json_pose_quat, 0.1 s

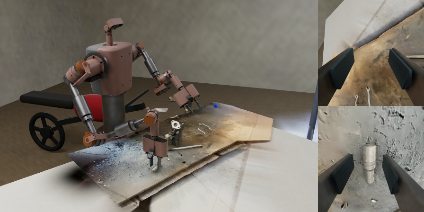R 467 -421 41, 2 0 -100, -96 27 -2, 42. L 595 -34 227, 68 -27 -68, -68 -57 -45, 50. Camera 941 -1679 865, -32 88 -34, 94 34 0
{"right": {"position": [0.467, -0.421, 0.041], "rotation": [0.005, -0.603, 0.798, -0.006], "gripper": 0.042}, "left": {"position": [0.595, -0.034, 0.227], "rotation": [0.058, -0.795, 0.458, -0.394], "gripper": 0.050}}

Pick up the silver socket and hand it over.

{"right": {"position": [0.468, -0.421, 0.032], "rotation": [0.001, -0.609, 0.793, -0.003]}}
